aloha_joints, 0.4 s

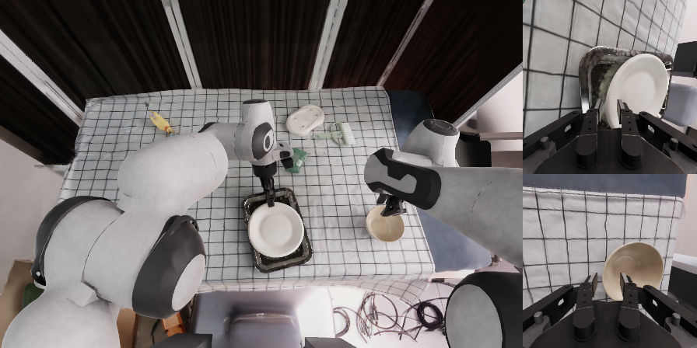R joints -5 19 -9 -126 -1 133 29, 477 -383 75, -23 -1 -97, -97 -4 23, 36. L joints -14 45 -9 -90 -14 107 16, 505 -29 38, -54 -15 -83, -80 -21 56, 24. Camera 226 -11 854, 41 1 -91, 2 -100 0
[-0.237, 0.793, -0.162, -1.579, -0.240, 1.868, 0.272, 0.28, -0.083, 0.340, -0.162, -2.207, -0.016, 2.317, 0.507, 0.42]

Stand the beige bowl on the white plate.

[-0.223, 0.775, -0.150, -1.451, -0.238, 1.705, 0.256, 0.29, -0.090, 0.386, -0.155, -2.219, 0.003, 2.397, 0.496, 0.43]
